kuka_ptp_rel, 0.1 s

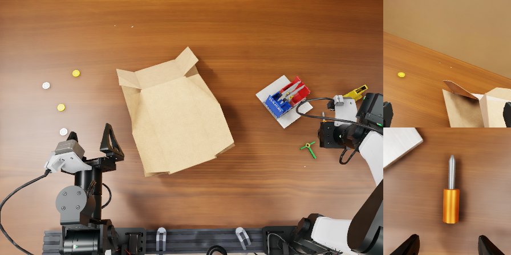R joints -25 87 42 -26 -7 -24, 280 -353 34, 33 -1 -94, -1 -100 1, 50. L joints 4 1 2 -5 -1 -20, 242 263 185, 100 6 -7, 8 -94 34, 92. Camera 29 37 896, 30 -1 -95, -1 -100 0

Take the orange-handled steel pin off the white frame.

R: PTP_REL {A1 0.03, A2 0.95, A3 -0.14, A4 0.98, A5 -0.06, A6 0.00}
R: GRIP(46.8)
